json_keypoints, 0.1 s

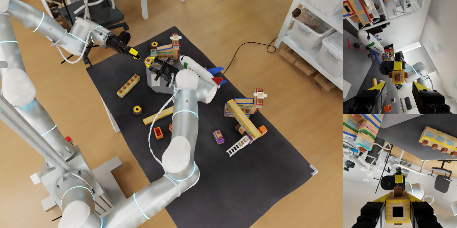R 607 225 192, -38 93 0, -87 -35 -34, 31. L 576 293 194, 37 -93 0, -32 -13 94, 44. Camera 181 -611 1260, 28 41 -87, 83 -56 0
{"right": {"points": [652.4, 114.1, 192.4, 629.6, 234.4, 200.8, 585.0, 216.2, 183.3]}, "left": {"points": [531.4, 404.3, 194.0, 566.1, 289.0, 224.4, 586.5, 297.0, 164.4]}}

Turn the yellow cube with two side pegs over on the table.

{"right": {"points": [652.9, 114.7, 194.3, 616.7, 229.5, 198.3, 599.2, 222.5, 191.5]}, "left": {"points": [531.4, 404.2, 193.9, 566.2, 288.9, 224.1, 586.5, 296.9, 164.4]}}
